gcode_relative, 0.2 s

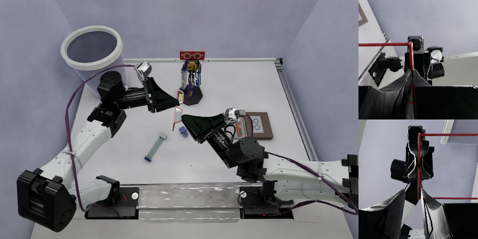R 181 18 338, 77 59 23, 22 8 -97, 24. L 239 51 343, 23 -97 -3, -21 -8 98, 3. Camera -112 42 851, 49 0 -87, -1 -100 0

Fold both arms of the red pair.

T1 G91 G1 X-0.4 Y0.2 Z1.1 A0.2 B-0.1 C0.1 S20.9
T2 G91 G1 X0.0 Y0.3 Z0.0 A0.0 B0.0 C0.0 S0.0
